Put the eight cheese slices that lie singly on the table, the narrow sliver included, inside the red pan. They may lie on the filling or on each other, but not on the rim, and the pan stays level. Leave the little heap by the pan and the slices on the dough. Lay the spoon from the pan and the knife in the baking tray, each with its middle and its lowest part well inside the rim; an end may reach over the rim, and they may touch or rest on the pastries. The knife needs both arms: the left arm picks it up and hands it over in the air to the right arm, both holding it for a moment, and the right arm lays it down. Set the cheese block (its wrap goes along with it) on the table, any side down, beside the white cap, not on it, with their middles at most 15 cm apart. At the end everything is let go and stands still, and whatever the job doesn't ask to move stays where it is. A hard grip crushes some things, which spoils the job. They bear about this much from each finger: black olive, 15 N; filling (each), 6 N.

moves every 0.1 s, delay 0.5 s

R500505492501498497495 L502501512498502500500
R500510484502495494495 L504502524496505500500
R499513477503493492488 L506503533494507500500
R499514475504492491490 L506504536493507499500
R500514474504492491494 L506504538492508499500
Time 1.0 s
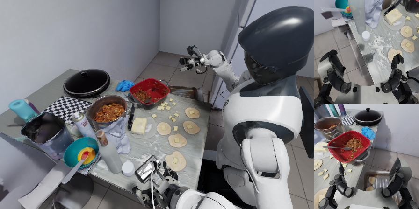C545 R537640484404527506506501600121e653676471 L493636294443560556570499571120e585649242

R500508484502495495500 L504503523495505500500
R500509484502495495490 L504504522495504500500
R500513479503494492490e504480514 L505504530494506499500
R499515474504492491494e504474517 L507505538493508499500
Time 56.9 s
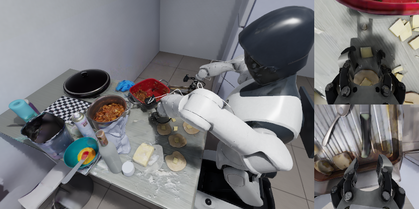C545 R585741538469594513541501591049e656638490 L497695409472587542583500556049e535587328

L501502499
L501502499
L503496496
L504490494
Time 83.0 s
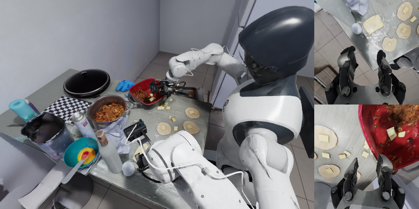C545 R511667427472596505476488596049e589611472 L491633311471587540581500558051e565611243

R515515472498502497500
R517517470498502496500e491497487
R516517469498501496500e490495485
R514515475499501496500
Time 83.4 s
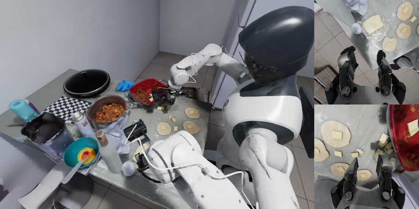C545 R517672414479598503478493597049e585610467 L491633311471587540581500558051e565611243

R512513478499501496500
R511511480499501497500
R509509483499501498500e495494490
R507507487e497490491
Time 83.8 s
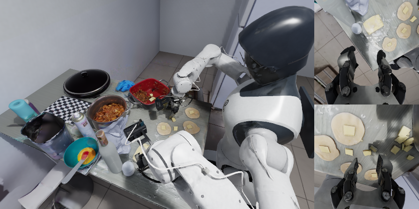C545 R524678402483599500482497598049e582609463 L491633311471587540581500558051e565611243

R504505493500501499500
R503504493
R503504493
R503504494e499493494
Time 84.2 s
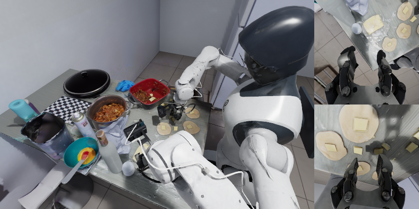C545 R528683394488599499484499599049e579610458 L491633311471587540581500558051e565611243

R503504494499500499500e499491493
R502503496
R502503496
R502502497
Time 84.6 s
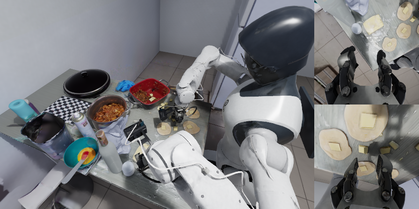C545 R530685390490599498485500599049e578608456 L491633311471587540581500558051e565611243

R502501498
Re500495496
Re500495496
hold
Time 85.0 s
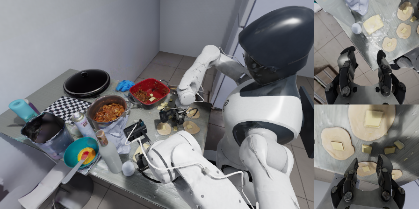C545 R531686388490599497485501599049e577606454 L491633311471587540581500558051e565611243

hold
hold
hold
hold
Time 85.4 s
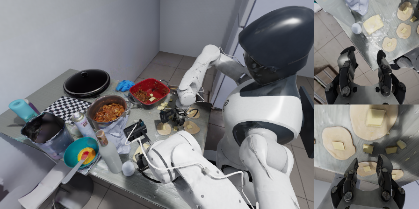C545 R532686387491600497485501599049e577606454 L491633311471587540581500558051e565611243

hold
hold
R498509500500500499500
R496518499
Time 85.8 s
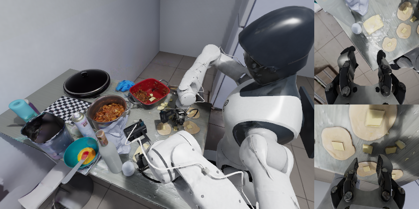C545 R532686387490600497485501599049e577605453 L491633311471587540581500558051e565611243

R496523500
R497523500
R499516500e497501494
R500509500e498495493
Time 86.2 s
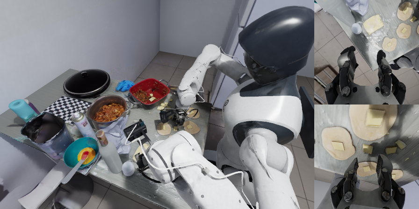C545 R532687387491600497485501599049e577606453 L491633311471587540581500558051e565611243

R498503502
R498502501
R499501500500500499460
R499501500500500499460
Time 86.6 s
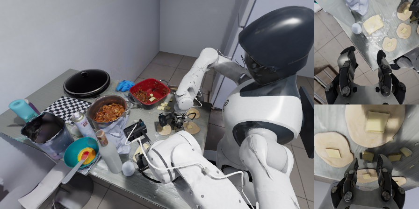C545 R531695387491600497485502599049e575609452 L491633311471587540581500558051e565611243

R499501501500500500463e501490494
R500501501500500500474e501488494
R500494501501500500474
R501488501501500500474
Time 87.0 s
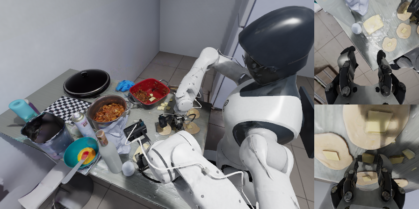C545 R530697387492600497485501599043e575608451 L491633311471587540581500558051e565611243

R501478500
R501472500
R500474500
R500479500e509477495
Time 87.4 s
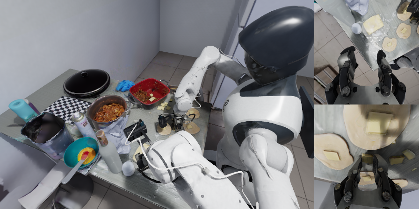C545 R530696387492600497485501599027e575605449 L491633311471587540581500558051e565611243

R500489500e506483495
R498496502
hold
hold
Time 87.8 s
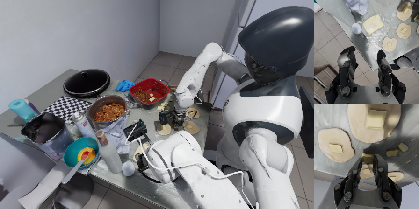C545 R531688387492600498484501599027e577600449 L491633311471587540581500558051e565611243

hold
R495494510500503501490
R491488520500505501490
R487484528500506501490
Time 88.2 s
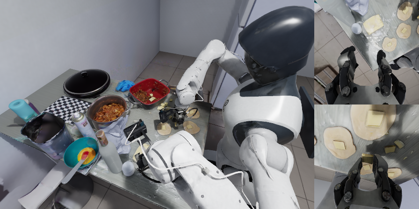C545 R531685387492600498484501599027e579596448 L491633311471587540581500558051e565611243

R484482530500507501490
R484482531500507502490
R489488521500505502490
R490488521500505501490e509489502
R488485526500506501490e510488502
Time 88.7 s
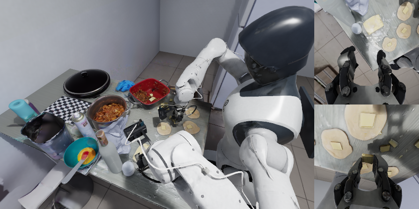C545 R530682392492600498488501599027e581594450 L491633311471587540581500558051e565611243

R484481532500507502490
R489487522500505501490
R489488523500505501490
R487487527500506501490
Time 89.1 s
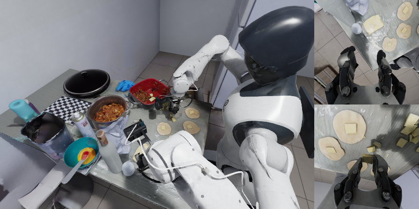C545 R525676402490600499496501600027e585591454 L491633311471587540581500558051e565611243

R484485533500508502490
R489489523500505501490
R489492524500505501490
R486493529500506501490
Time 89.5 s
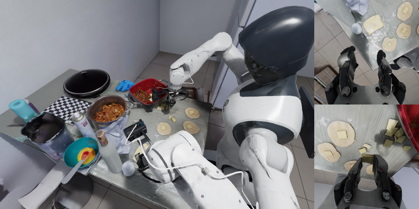C545 R520671411489599500503500600027e588588456 L491633311471587540581500558051e565611243

R484493535500508502490
R489496524500506501490
R489500524500505501490
R487503529500506501490
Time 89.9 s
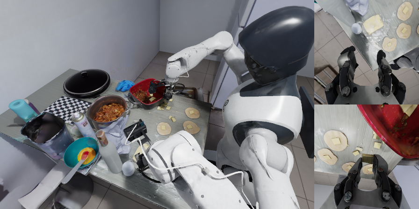C545 R516667422488599501510500599027e590588457 L491633311471587540581500558051e565611243

R485504535500508501490
R490503524499505501490
R492513518499505501490
R491524519500507501490
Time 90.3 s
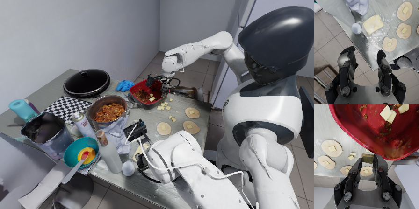C545 R510664433487599503518500598027e590589459 L491633311471587540581500558051e565611243

R492530522500509501490
R495520514500506501490
R498522508499505500490
R497530505499506501490
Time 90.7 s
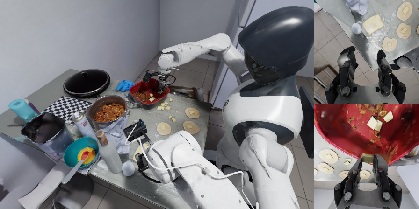C545 R506666443486599504526500597027e589592460 L491633311471587540581500558051e565611243

R498538506500507501490
R500535505500504500490
R500531503
R499517502499501500524
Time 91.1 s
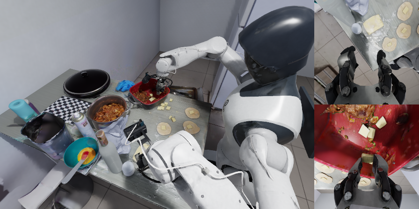C545 R503676450485599506535500594027e587597462 L491633311471587540581500558051e565611243

R500506502499501500524
R501488500499500501521
R502477499500499502506
R503459498501498503500
